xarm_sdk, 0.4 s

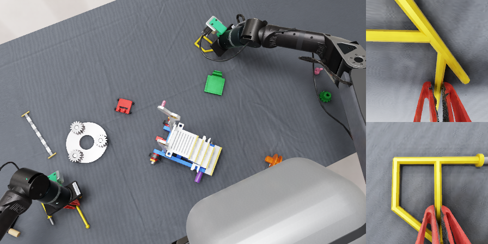R 623 -262 13, 49 18 -85, 39 -92 2, 7. L 322 398 14, -29 -1 -96, 13 -99 -3, 6. Camera 217 68 923, 21 -10 -97, -44 -90 0
right.set_servo_cartesian([623.4, -261.7, 12.6, 178.6, -31.3, 23.4])
right.set_gripper_position(62)
left.set_servo_cartesian([322.1, 397.9, 14.2, -178.5, 16.6, 7.7])
left.set_gripper_position(60)

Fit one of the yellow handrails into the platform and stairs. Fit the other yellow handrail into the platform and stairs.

right.set_servo_cartesian([622.5, -258.6, 34.3, 178.6, -31.3, 23.5])
right.set_gripper_position(0)
left.set_servo_cartesian([321.7, 396.8, 35.3, -178.5, 17.0, 7.8])
left.set_gripper_position(0)
